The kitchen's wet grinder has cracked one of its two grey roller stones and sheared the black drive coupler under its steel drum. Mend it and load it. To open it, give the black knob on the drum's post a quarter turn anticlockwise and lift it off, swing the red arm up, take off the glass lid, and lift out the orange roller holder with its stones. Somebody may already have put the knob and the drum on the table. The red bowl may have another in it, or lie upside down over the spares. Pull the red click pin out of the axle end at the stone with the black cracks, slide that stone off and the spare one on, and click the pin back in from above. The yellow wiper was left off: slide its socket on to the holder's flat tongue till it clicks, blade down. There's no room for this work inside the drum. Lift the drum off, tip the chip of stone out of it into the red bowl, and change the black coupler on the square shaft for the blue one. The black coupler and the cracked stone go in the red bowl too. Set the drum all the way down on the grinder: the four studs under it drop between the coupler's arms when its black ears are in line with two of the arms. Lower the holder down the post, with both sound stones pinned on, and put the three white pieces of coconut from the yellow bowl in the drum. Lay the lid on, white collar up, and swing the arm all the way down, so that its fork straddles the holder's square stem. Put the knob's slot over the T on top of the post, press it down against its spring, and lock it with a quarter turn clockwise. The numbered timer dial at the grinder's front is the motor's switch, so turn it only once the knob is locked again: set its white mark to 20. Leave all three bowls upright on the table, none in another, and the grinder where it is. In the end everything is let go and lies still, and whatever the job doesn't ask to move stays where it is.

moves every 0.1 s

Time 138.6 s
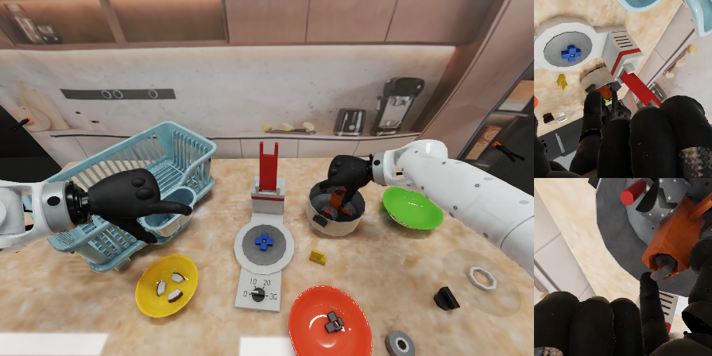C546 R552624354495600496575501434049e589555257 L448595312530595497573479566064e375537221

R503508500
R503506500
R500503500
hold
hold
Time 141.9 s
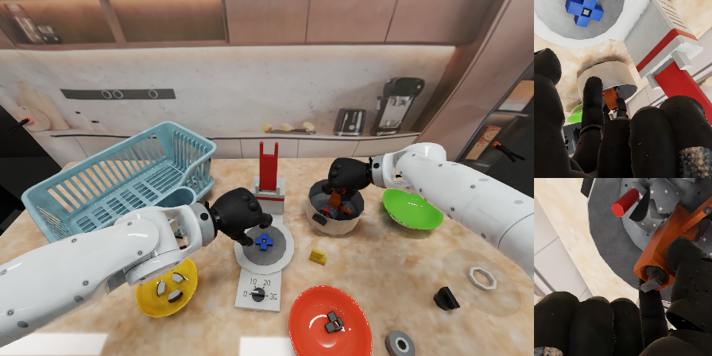C546 R553626354496600496575500434026e588555257 L494612314533594489557489582033e394562241

L528511504497495499500
L535513502497495499500
L522511501497497500500
L522511501497497500500
L527513502497496500500
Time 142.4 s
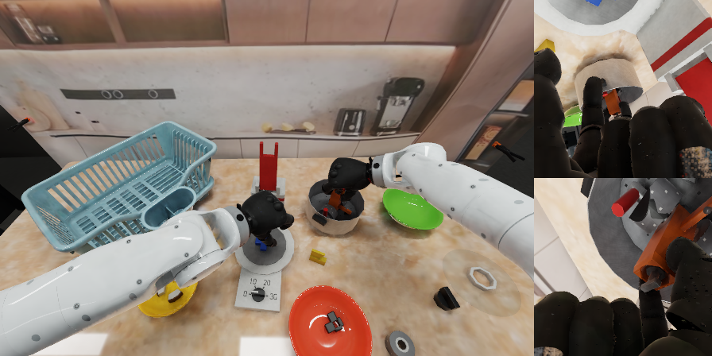C546 R553626354496600496575500434026e588555257 L507617316535593488550493586033e406569247

L534513500497496499500
L522511502498497500500
L522511501497497500500
L527513503497495500500
L532513501497496500500
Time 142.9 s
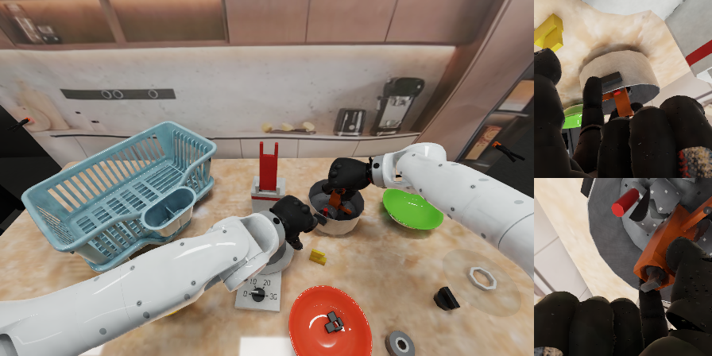C546 R553626354496600496575500434026e588555257 L524623317538591485543497590033e420575251

L522512501497497500500
L514513502
L510516501499498500500
L509515500
L508513500499498500500
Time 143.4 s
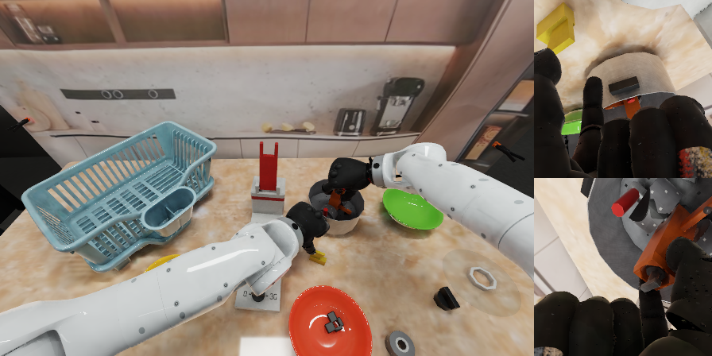C546 R553626354496600496575500434026e588555257 L531630317539591484540499592033e429577252

L506510501
L505508500
L504507500
L505507500499499500500
L504507500
